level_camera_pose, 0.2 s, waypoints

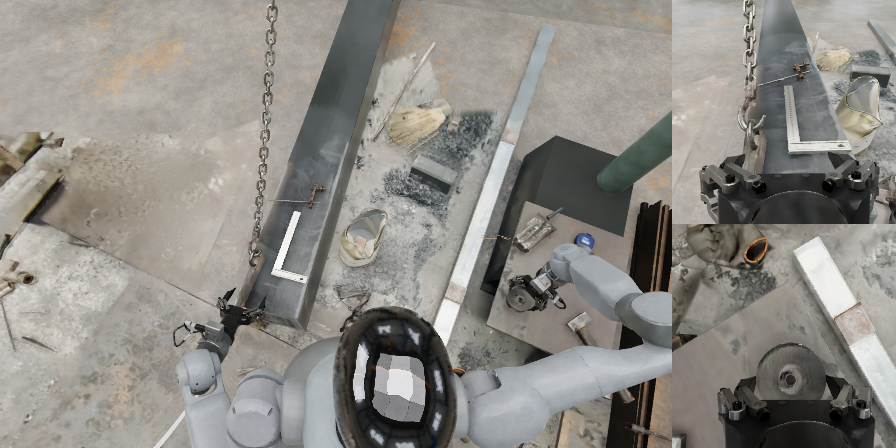R 591 1269 293, -6 99 -10, -57 5 82, 81. L -278 1141 287, 22 58 79, 96 1 -28, 97. Camera 1546, -1 91 41, 100 2 0
R648817323494599490443505582081 L431785322522558579596501472097

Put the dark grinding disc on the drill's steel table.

R649819324494599490443504582040
